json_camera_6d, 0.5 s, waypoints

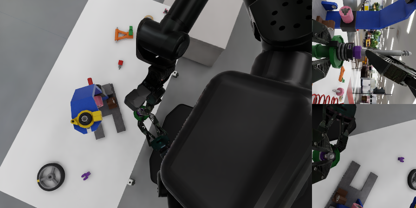R -61 26 766, -32 51 80, -75 -65 11, 15. L -59 49 850, -55 -83 13, 84 -54 8, 26. Camera 958, 0 -18 -98
{"right": {"position": [-0.061, 0.026, 0.766], "rotation": [-0.576, 0.567, -0.589, -0.753, -0.648, 0.112], "gripper": 0.015}, "left": {"position": [-0.059, 0.049, 0.850], "rotation": [-0.009, -0.152, -0.988, 0.838, -0.541, 0.075], "gripper": 0.026}}

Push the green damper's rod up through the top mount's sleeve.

{"right": {"position": [-0.061, 0.026, 0.766], "rotation": [-0.580, 0.565, -0.587, -0.750, -0.652, 0.113], "gripper": 0.040}, "left": {"position": [-0.059, 0.049, 0.851], "rotation": [-0.005, -0.165, -0.986, 0.842, -0.533, 0.085], "gripper": 0.000}}
